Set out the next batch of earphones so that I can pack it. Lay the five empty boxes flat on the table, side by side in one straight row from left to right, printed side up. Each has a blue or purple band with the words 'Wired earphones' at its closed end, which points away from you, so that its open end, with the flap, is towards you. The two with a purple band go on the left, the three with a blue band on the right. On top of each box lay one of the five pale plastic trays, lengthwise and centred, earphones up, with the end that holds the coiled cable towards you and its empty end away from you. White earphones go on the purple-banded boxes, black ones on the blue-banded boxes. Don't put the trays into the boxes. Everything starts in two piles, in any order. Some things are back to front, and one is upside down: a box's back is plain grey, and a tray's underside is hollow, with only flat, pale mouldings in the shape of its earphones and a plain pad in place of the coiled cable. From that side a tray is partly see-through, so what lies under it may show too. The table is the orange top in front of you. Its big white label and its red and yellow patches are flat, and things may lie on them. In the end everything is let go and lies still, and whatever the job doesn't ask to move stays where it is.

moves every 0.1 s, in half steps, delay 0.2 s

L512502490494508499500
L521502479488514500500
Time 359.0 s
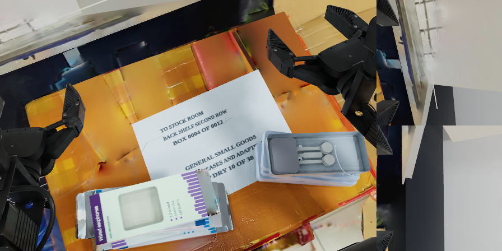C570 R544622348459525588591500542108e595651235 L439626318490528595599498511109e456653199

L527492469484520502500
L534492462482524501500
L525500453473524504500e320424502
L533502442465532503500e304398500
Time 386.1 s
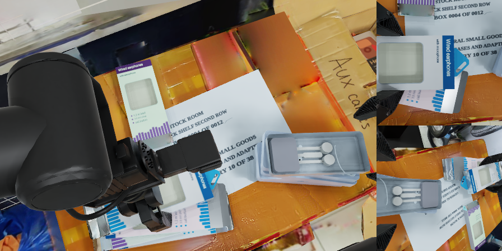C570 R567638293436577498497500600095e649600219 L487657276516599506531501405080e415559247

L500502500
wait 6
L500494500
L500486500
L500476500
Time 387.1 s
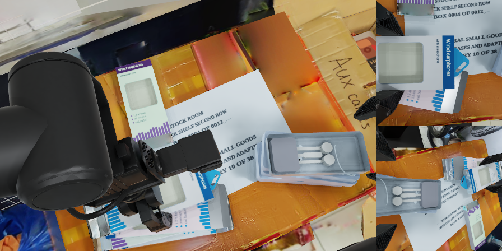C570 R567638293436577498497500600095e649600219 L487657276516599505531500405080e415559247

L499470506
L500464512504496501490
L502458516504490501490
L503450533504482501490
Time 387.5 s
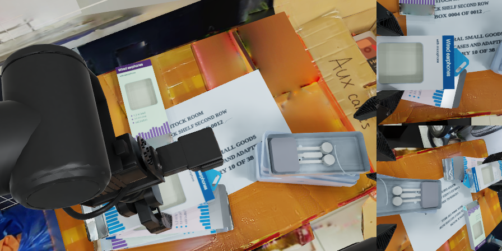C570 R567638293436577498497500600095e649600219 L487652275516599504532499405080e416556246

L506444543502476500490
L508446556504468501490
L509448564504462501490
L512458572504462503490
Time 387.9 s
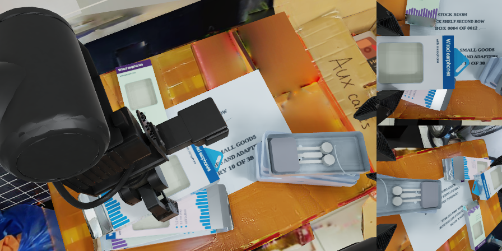C570 R567638293436577498497500600095e649600219 L489642281515599507547499412080e420549247

L511466578504462503490
L505480549504478501490
L505488549504478501490
L511492562502468500490
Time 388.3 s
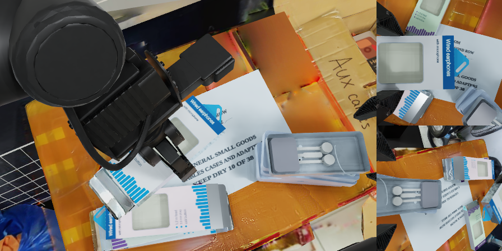C570 R567638293436577498497500600095e649600219 L492636293513599511566500425080e428541249

L511496576502462502490
L512504574502460502490
L510512570502462502490
L508518568502462502490
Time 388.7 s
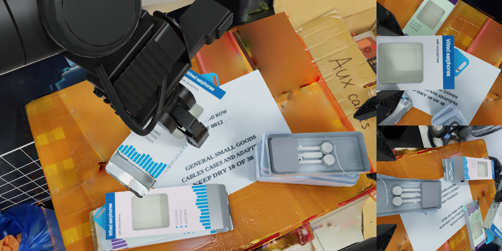C570 R567638293436577498497500600095e649600219 L495636305509599513583499444080e435540254

L509524564502462500490e522532531
L508530558502462500490e511544534
L513536550500462498490
L514538546500464500490
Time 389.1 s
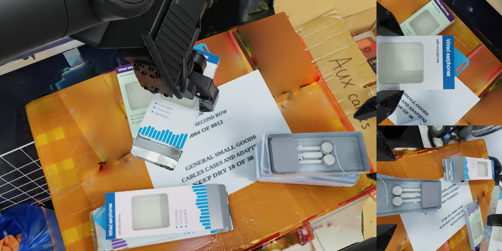C570 R567638293436577498497500600095e649600219 L497641318504599516595501470080e442543260

L506540543500464502490e504556529
L506540541502462502490e494568527
L516542533501462496490
L514538528501464496490
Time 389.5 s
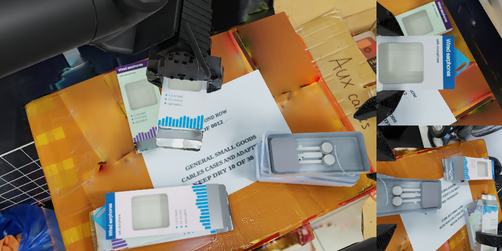C570 R567638293436577498497500600095e649600219 L499649327498598518600502497080e445552265

L506536527500468500490e501560518
L507534523498474500490e500564516
L510524514499484496490
L506518511500490498490
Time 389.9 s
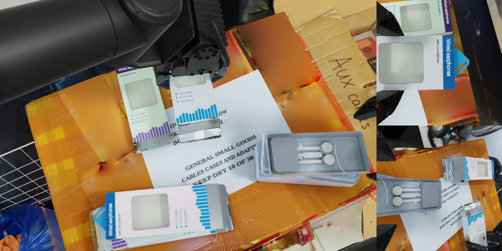C570 R567638293436577498497500600095e649600219 L500656332495599516598502520080e446562269

L502514512502492500490
L500514512502494500490e493550503
L499512510e488558502
L507514505499496496490
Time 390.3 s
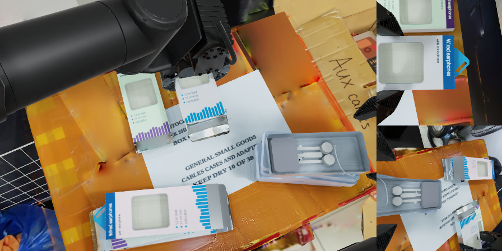C570 R567638293436577498497500600095e649600219 L501659334493598517597503524080e446569270

L505512507
L499510508e498538500
L499510506e496544499
L504508503
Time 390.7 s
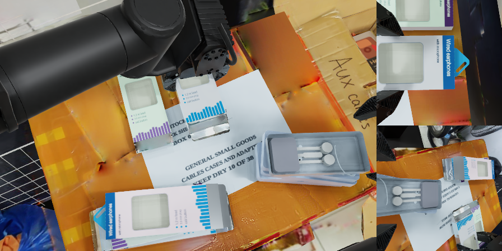C570 R567638293436577498497500600095e649600219 L501662335493598517597502525080e445576270

hold
L497496504
L497496504
L497498504
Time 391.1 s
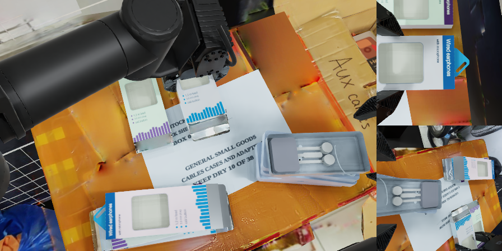C570 R567638293436577498497500600095e649600219 L502664335495598516597501526080e445581270

L497498504
L497498504
L497496504
L498496502
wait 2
R500524502 L500520502
R497548504498500502500 L500542502
R488564498 L498556498498498500490
R480568499 L496554499e507552497
R477552495 L496538499498500500506e505548497
R477536493 L503524494
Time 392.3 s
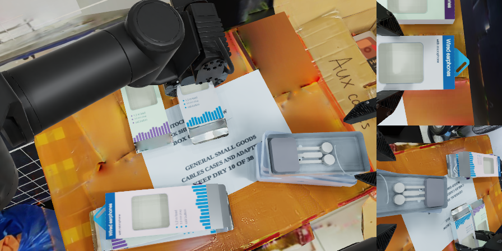C570 R565649294435576499497499600095e649600219 L501672336494598517597502526080e446585270

R486518496498498500460 L500506502500498500514
R492508497500498500460 L500500502500498500507
R498502502500500500460 L500492502
R498500500500500500460 L500484502
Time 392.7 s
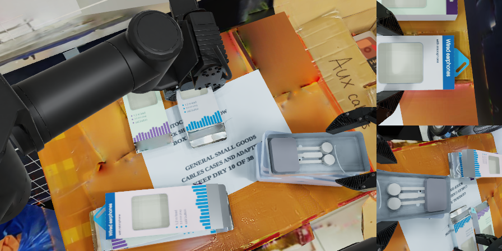C570 R562654294435576497497501600071e649600221 L502675335495599516596501526087e446590270

R500496500500500500460 L498472502
R500492500500500500460 L498464502
R498478502 L499458492503502494500e471496490
R495468503504498501490 L498456486504504488500e456498484
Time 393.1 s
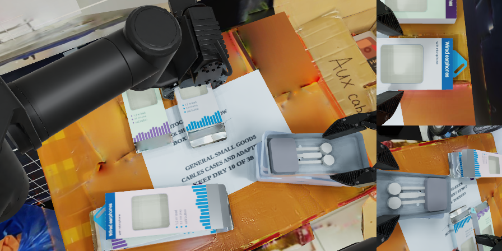C570 R562654293435576497497501600071e649600222 L501671335495599515596501527087e444589269

R483458508511494506490 L494456475503506482500
R473456508515492510490 L494454469503506478500
R460460508520488515490 L490448468505506477500
R452464511526484518490 L491448466506506475500
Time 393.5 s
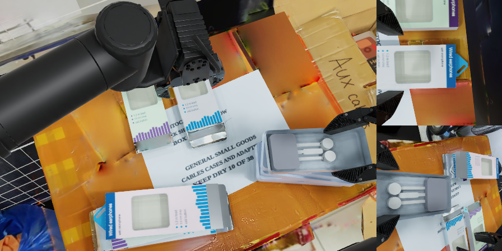C570 R559646294433574499493495600071e649601221 L500663331506598517596490525087e434587264

R448468511525484520490 L489450464506508475505
R448470513527484522490 L489452464505508477505
R448472511527482522490 L491454464505506477506e447516450
R448474509525482520490 L491454464504506474500e451522448
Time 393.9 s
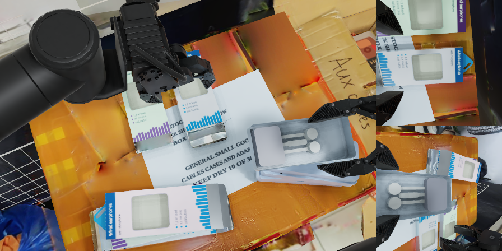C570 R548639297422563504484474595071e648603222 L497653325524595521594472520090e421587255

R448474511527484520490 L491458464504506474500
R448474511527482520490 L490456468506506475500
R450474509525482520490 L491458466505508477500
R452474509527482520490 L489458466505506477500
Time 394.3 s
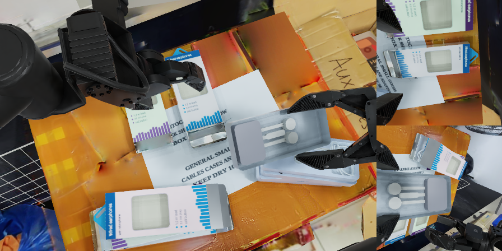C570 R537633299413549505478452585071e647606227 L495644318542588522588455515094e411589245

R452476509527482520490 L490460468505506477500
R452476509527482520490 L490460468503506476500
R454476510527482520490 L490460468503506476500e478514456
R456478510527482520490 L490462468505506477500e480514457
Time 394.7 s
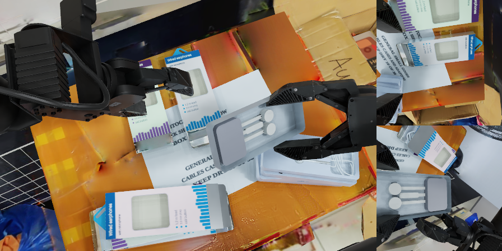C570 R527627300406534503477432570072e646608237 L492636312557579523579440509094e404589235

R456478510528482518490e471532559 L492464469506506475500
R456476510528482518490e460552551 L490464470503506476500
R456470512529482522490 L490466472503506476500
R456470512529482522490 L487466476505504477500
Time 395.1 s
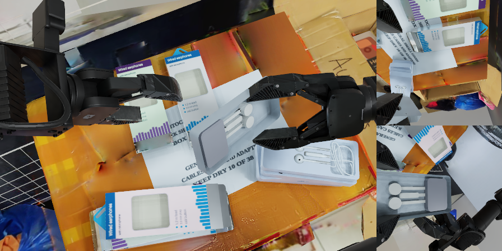C570 R519623301402521495480417552072e641613248 L491628306571566523568426504094e400590227

R458470512529484522490 L483472479505504477500
R460470512529484522490 L487470480503504476500
R462472513527482522490 L486472482503504476500
R462474513527482522490 L486472482505504477500
